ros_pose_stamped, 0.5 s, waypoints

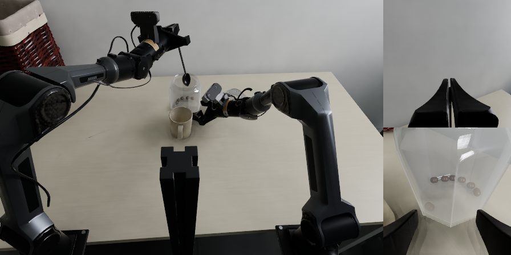R 489 -59 28, 51 72 -48, 82 -57 0, 79. L 533 20 324, 89 -46 3, -46 -87 21, 3. Camera -154 -5 651, 66 -3 -75, -3 -100 2
right_pose: {position: {x: 0.4894, y: -0.0590, z: 0.0276}, orientation: {x: -0.762, y: -0.397, z: -0.454, w: 0.234}}
right_gripper: {position: 0.0793}
left_pose: {position: {x: 0.5329, y: 0.0201, z: 0.3240}, orientation: {x: 0.690, y: -0.094, z: 0.676, w: 0.241}}
left_gripper: {position: 0.0026}

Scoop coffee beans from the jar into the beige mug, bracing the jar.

right_pose: {position: {x: 0.4894, y: -0.0590, z: 0.0275}, orientation: {x: -0.762, y: -0.397, z: -0.455, w: 0.235}}
right_gripper: {position: 0.0802}
left_pose: {position: {x: 0.5513, y: 0.0100, z: 0.2740}, orientation: {x: 0.724, y: -0.117, z: 0.646, w: 0.212}}
left_gripper: {position: 0.0000}
